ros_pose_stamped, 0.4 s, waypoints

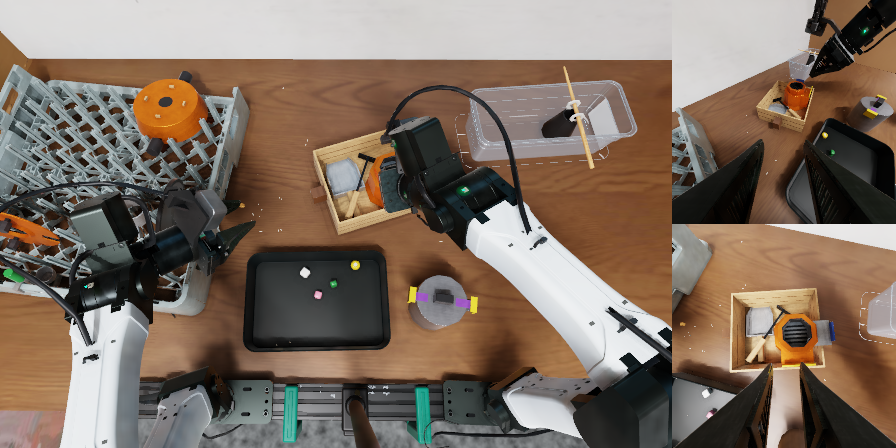R 365 -67 168, 54 16 -83, 26 -96 -2, 26. L 279 187 208, 57 -73 -38, -79 -62 1, 39. Camera 64 35 789, 33 1 -94, 1 -100 0
right_pose: {position: {x: 0.3654, y: -0.0665, z: 0.1682}, orientation: {x: -0.948, y: -0.125, z: -0.291, w: 0.047}}
right_gripper: {position: 0.0259}
left_pose: {position: {x: 0.2793, y: 0.1867, z: 0.2077}, orientation: {x: 0.748, y: -0.359, z: 0.501, w: 0.247}}
left_gripper: {position: 0.0389}

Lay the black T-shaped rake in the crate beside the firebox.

right_pose: {position: {x: 0.3546, y: -0.0933, z: 0.1934}, orientation: {x: -0.894, y: -0.293, z: -0.320, w: 0.112}}
right_gripper: {position: 0.0265}
left_pose: {position: {x: 0.2794, y: 0.1868, z: 0.2078}, orientation: {x: 0.747, y: -0.360, z: 0.501, w: 0.247}}
left_gripper: {position: 0.0400}
